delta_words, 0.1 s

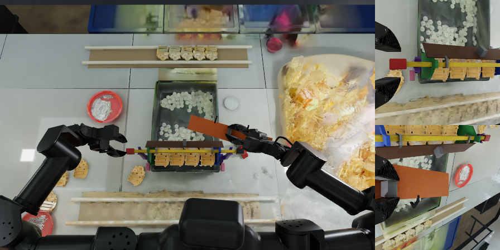R 181 1046 358, -63 58 51, 26 -47 84, 26. L -271 1087 301, 48 88 2, 1 2 -100, 42. Camera 1389, 0 94 35, 100 0 0

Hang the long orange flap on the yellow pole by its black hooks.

R left 25 up 16 near 12 tipaway 2 ccw 3 close 26 L right 0 tipaway 0 open 1
